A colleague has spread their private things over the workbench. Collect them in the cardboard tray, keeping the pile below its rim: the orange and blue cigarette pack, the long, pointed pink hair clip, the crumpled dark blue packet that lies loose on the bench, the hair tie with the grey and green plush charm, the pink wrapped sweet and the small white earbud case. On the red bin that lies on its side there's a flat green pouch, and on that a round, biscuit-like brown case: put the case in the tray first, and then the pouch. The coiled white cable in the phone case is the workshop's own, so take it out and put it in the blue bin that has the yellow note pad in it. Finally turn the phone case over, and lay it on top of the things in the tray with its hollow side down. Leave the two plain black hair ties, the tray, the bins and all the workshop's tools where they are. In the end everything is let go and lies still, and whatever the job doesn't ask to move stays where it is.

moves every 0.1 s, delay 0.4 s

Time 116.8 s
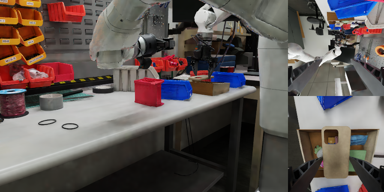C512 R578542570499600500429499570072e629428524 L520495494562491578422500562082e507461379

R500503500500500500509
R500500500500500500506
hold
hold
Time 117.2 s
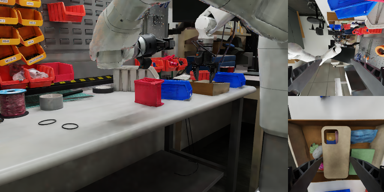C512 R580548572500600500429500570073e627431526 L520495494562491578422500562082e507461379

hold
R500490500
R500481500
R499468502
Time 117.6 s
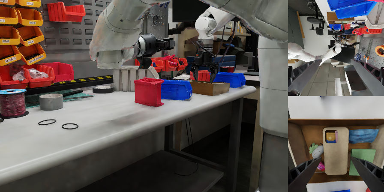C512 R580549572500600500429500570080e627431526 L520495494562491578422500562082e507461379

R499460502
R498455503
R499454503
R499472503
R498490503
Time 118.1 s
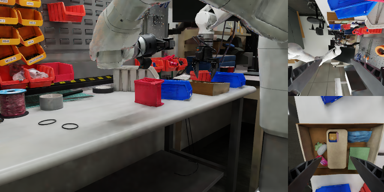C512 R580542571501600499429501570080e629429524 L520495494562491578422500562082e507461379

hold
hold
hold
hold
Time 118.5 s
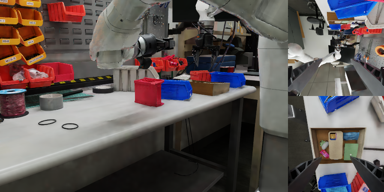C512 R580526572500600500429500570080e631424520 L520495494562491578422500562082e507461379

hold
hold
hold
hold
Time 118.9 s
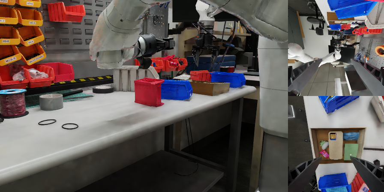C512 R580526572500600500429500570080e631424520 L520495494562491578422500562082e507461379

hold
hold
hold
hold
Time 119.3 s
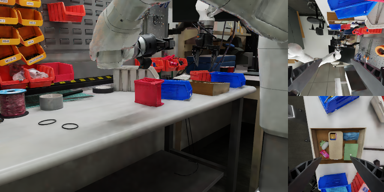C512 R580526572500600500429500570080e631424520 L520495494562491578422500562082e507461379

done
